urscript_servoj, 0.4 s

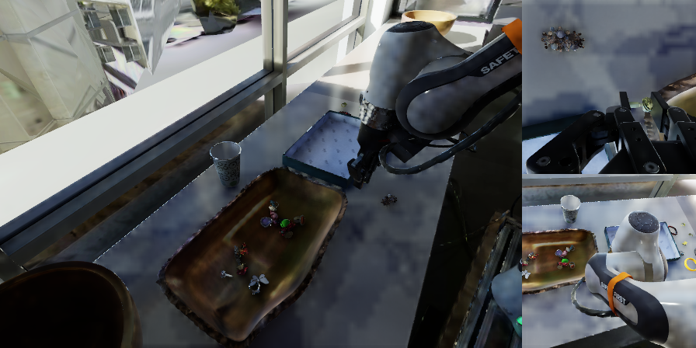R joints 1 -17 6 -158 2 144 11, 388 46 103, 3 0 -100, 11 99 1, 26. Camera 203 568 574, 54 -53 -66, -72 -69 -4
servoj([0.0122, -0.2892, 0.1095, -2.7567, 0.0323, 2.5174, 0.1951])
rq_move(179)

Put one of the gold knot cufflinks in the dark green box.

servoj([-0.0311, -0.0713, 0.0674, -2.5322, -0.0168, 2.4830, 0.1277])
rq_move(255)
